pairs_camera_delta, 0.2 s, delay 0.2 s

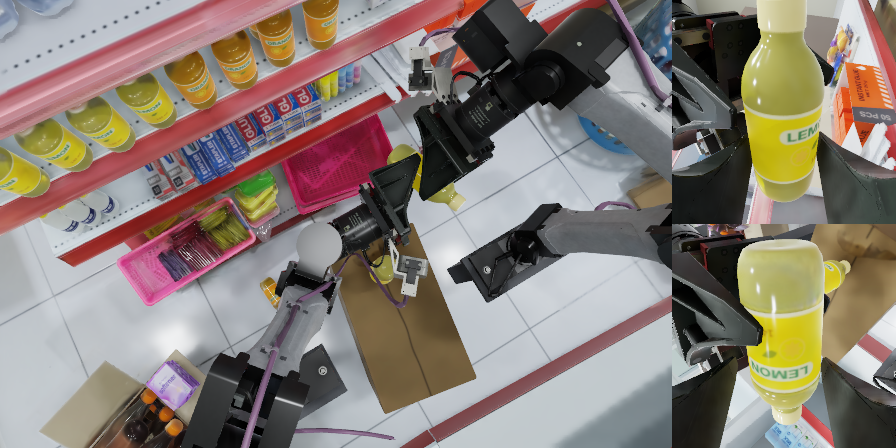R 142 -58 589, -60 48 64, 59 -28 76, 63. L 116 -80 604, 87 -49 -1, 14 23 96, 45. Camera 1229, 0 -21 -98

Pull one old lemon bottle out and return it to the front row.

R: position x=+2 y=-42 z=-25 rotation rx=+7.0 ry=-2.8 rz=-1.7 grip=+1 | L: position x=-32 y=+7 z=-3 rotation rx=-3.3 ry=+1.7 rz=-3.2 grip=-45
